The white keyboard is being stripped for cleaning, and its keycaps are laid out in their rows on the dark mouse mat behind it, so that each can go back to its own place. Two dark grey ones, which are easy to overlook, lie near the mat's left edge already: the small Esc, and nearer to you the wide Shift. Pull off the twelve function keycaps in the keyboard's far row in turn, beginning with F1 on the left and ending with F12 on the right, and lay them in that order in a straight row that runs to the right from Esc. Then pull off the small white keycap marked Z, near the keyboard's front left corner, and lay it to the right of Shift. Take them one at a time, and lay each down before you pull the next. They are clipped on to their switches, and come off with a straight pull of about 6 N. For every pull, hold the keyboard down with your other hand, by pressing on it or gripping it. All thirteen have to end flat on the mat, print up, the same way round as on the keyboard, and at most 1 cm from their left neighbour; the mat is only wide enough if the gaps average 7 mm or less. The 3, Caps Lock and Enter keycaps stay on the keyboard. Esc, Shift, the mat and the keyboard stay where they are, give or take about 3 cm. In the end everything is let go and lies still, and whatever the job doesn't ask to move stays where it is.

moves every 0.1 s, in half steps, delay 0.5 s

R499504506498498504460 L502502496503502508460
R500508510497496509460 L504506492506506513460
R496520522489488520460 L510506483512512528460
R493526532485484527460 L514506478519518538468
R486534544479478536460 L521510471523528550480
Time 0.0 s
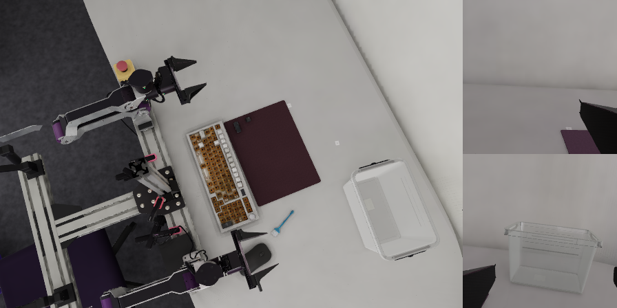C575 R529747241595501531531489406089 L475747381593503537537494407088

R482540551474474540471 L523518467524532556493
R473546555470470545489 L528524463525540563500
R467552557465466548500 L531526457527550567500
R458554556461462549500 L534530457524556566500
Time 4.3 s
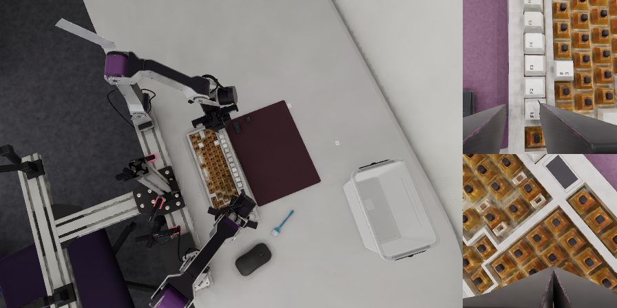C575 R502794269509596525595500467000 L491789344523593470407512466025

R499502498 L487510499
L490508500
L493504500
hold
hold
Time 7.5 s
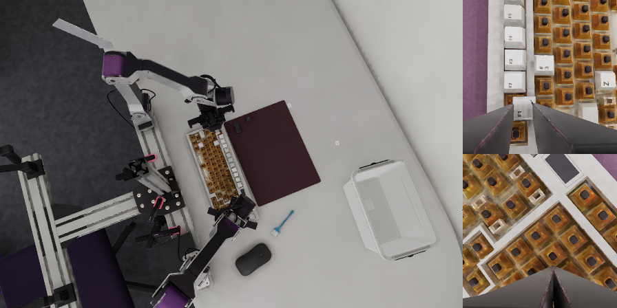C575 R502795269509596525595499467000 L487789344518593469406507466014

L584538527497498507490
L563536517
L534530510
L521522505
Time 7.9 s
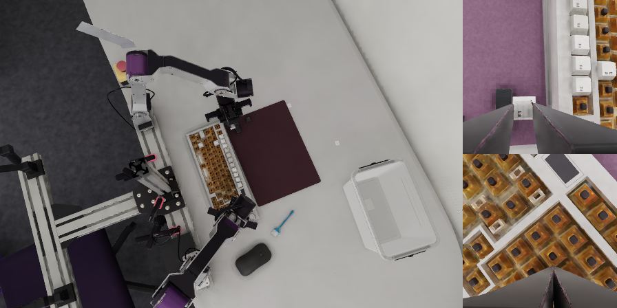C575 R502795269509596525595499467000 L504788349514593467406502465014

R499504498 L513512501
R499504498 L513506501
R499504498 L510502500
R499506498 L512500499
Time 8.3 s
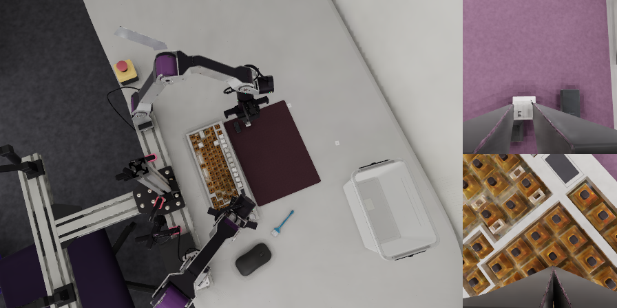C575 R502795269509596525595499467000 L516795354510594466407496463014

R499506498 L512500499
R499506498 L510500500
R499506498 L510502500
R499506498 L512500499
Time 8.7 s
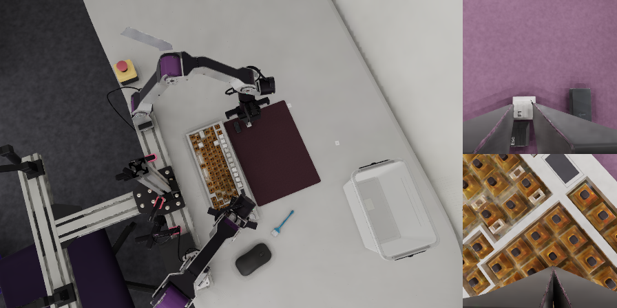C575 R502795269509596525595499467000 L517798354509594466407496463014

R499506498 L510500500
R499506498 L511500502
R499504498 L511500502502500499514
R499504498 L510500500502500499511
R499504498 L510492500500500497508
R499504498 L504478499
R499504498 L502464499
R497504500 L499456498
R499504498 L481452487502500496500
L462452477503500493500
L425458459501502492500
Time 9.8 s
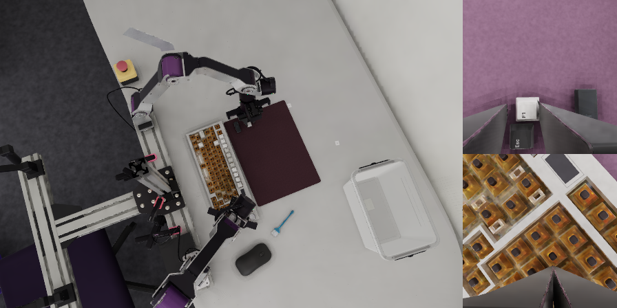C575 R502795269509596525595499467000 L518798354510594466407496463023

R499502498 L397470450504502492500
L386482445504502492500
L391488444504504492500
R499504498 L414504460504504495500
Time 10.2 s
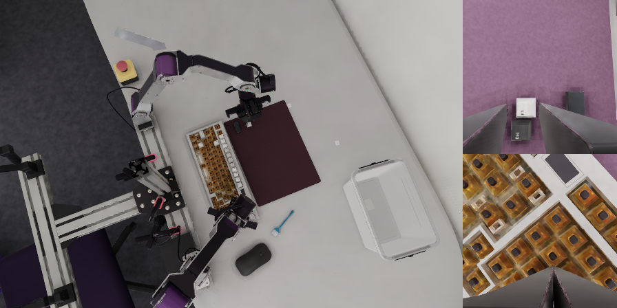C575 R502795269509596525595499467000 L517791353512593467407499463023

R497504500 L433514471502504496500
R499504498 L461524486
R499504498 L475528496
R499506498 L487524502
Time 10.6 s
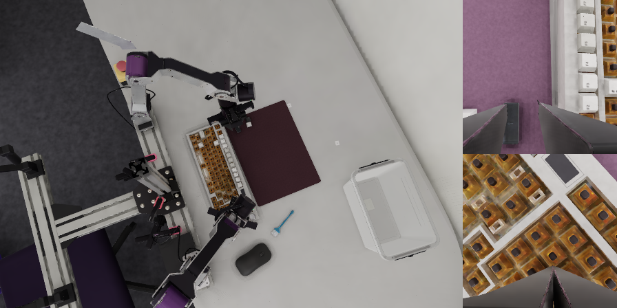C575 R502795269509596525595499467000 L501786344518593469407506463023

R499506498 L487522502
R499506498 L487516502
R499506498 L487510502
R499506498 L487508502
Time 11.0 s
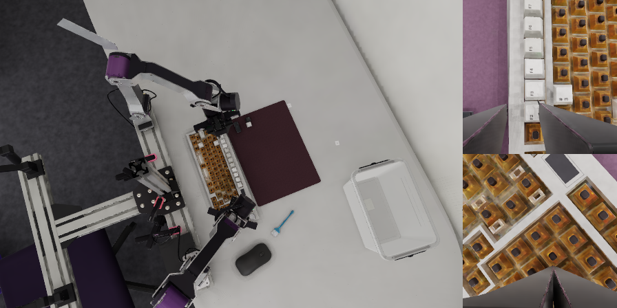C575 R502795269509596525595499467000 L493788339522593469407511465023

R499506498 L487506502
R499506498 L487506502
R499506498 L487506502
R499504498 L491504501
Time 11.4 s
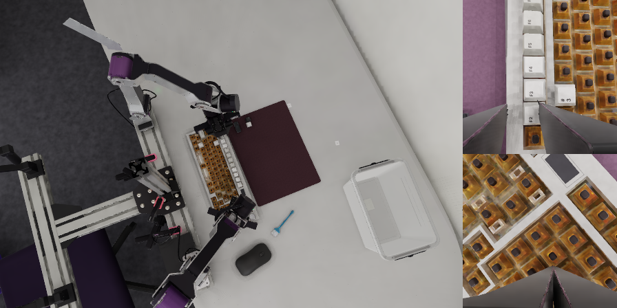C575 R502795269509596525595499467000 L493791339522593469407511465023

R499504498 L493504500
R499504498 L496502501
R499504498
R499504498
R499504498
hold
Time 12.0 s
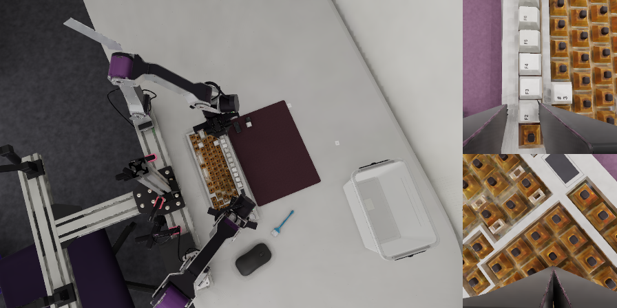C575 R502795269509596525595499467000 L492791339521593469407510465023

L499500498502500499477
L499498498502500499477
L502498499500500497487
L500500500499500498487
L499494498499500498487
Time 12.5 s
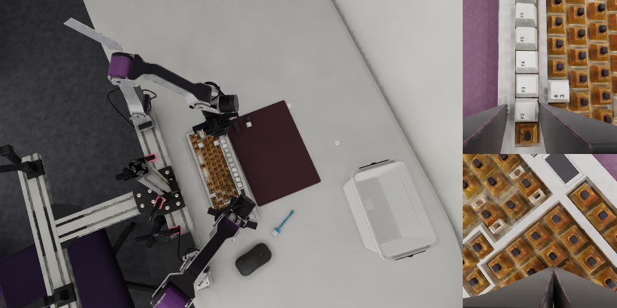C575 R502795269509596525595499467000 L491792340520593470407509465023

L499488498
L500476500
R499504498 L502464499
R497504500 L530470508498500504490
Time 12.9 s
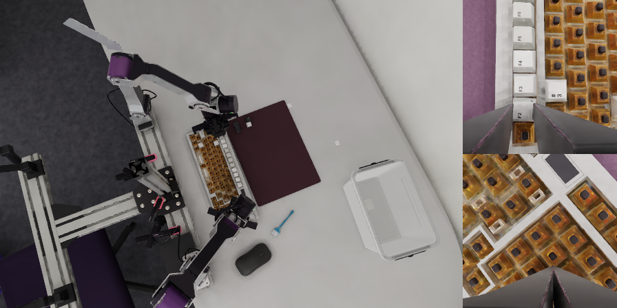C575 R502795269509596525595499467000 L491792339520593470407509465015

R499504498 L569472515497498502490
R499504498 L603492528496496505490
R499504498 L616510534496498508490
R499504498 L620528536497498509490
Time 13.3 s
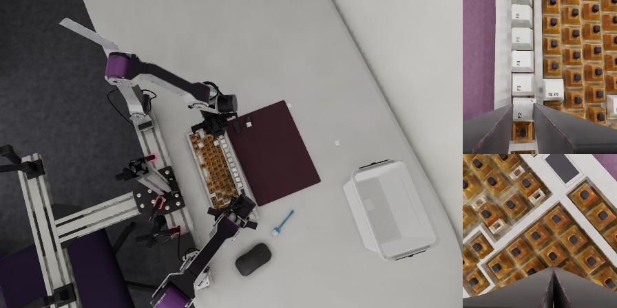C575 R502795269509596525595499467000 L490791339521593470407509465015

R499504498 L612536534497496509490
R499504498 L586538525497498507490
R499504498 L563536520498498504490
R499504498 L534530510
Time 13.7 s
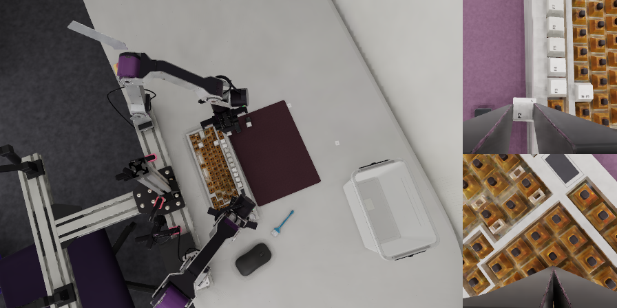C575 R502795269509596525595499467000 L500787343516594468407504465015

R499504498 L521524505
R499504498 L513516501
R499504498 L513508501
R499504498 L510500500
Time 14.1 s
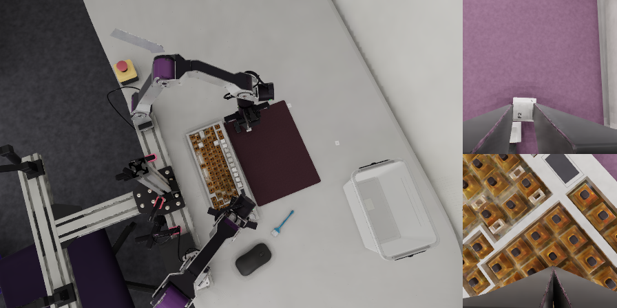C575 R502795269509596525595499467000 L517794348511594467407498463015

R499504498 L510498500
R499504498 L510498500
R499504498 L510498500
R499504498 L510498500
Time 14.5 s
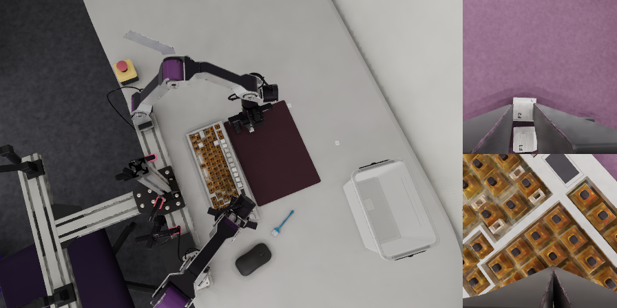C575 R502795269509596525595499467000 L519798349509594467407496463015

R499504498 L510498500
R499506498 L507500500
R499504498 L507500500
R499504498 L506500501
R499504498
R499506498
R499504498
R499504498 L500498500500502500514
R499504498 L500498500500500500510
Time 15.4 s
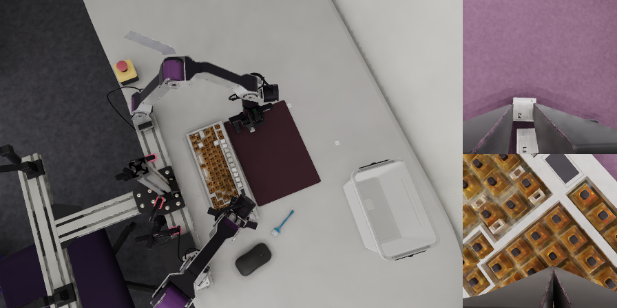C575 R502795269509596525595499467000 L520798349510594466407496463015

R499504498 L500490500500500500507
R499504498 L497480500
R499504498 L494468499
R499504498 L493460497
R499504498 L475456488500500497500
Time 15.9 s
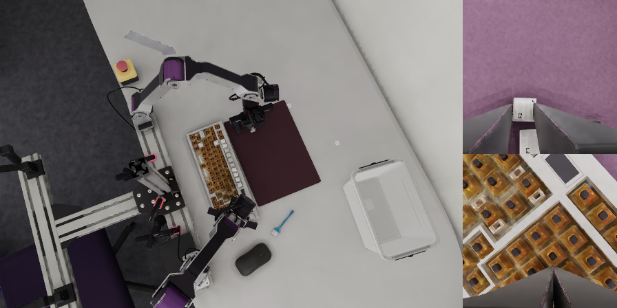C575 R502795269509596525595499467000 L521798349510594466407497464020

R499504498 L455454478501500494500
R499506498 L415460462503502493500
R499504498 L386472452504502495500
R499504498 L376484448504502495500
